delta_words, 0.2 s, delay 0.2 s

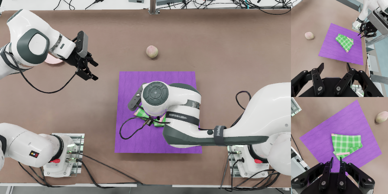R 34 792 178, 2 100 6, 56 -7 82, 27. L -239 727 364, 54 83 -15, 14 -26 -95, 84. Camera 1042, -2 95 32, 100 2 0

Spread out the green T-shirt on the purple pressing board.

R left 8 down 64 near 6 tipaway 4 ccw 14 close 1 L right 0 open 1
